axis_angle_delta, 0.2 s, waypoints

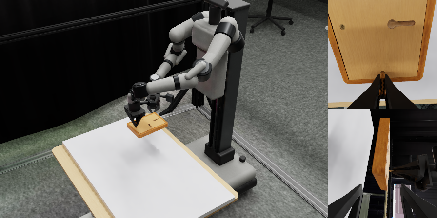R 347 -26 159, 59 80 -12, 8 8 99, 50. L 504 67 185, -2 1 -100, 6 100 1, 6. Camera 1241 1370 1292, -47 -68 -56, -82 57 0

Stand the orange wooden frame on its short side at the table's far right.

right position: 1.5 -0.9 1.2; rotation: 0.65 -0.71 0.27 3.7; gripper: 5.0
left position: 0.2 -1.1 2.4; rotation: -0.24 -0.23 -0.94 4.3; gripper: 0.0
